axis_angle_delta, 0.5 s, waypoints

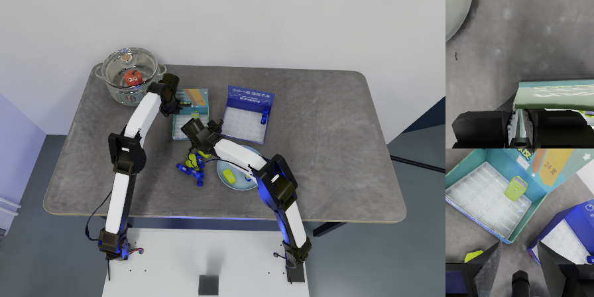R 442 23 91, 70 4 -71, 50 -74 45, 45. L 561 172 59, 34 0 -94, 3 -100 1, 2. Camera -106 -33 981, 47 -1 -88, 2 -100 2

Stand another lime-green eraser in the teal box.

right position: -6.8 -7.1 -0.8; rotation: -0.56 0.63 0.54 55.7; gripper: 4.6
left position: 0.0 0.0 0.0; rotation: -0.93 0.01 -0.37 0.1; gripper: 0.0
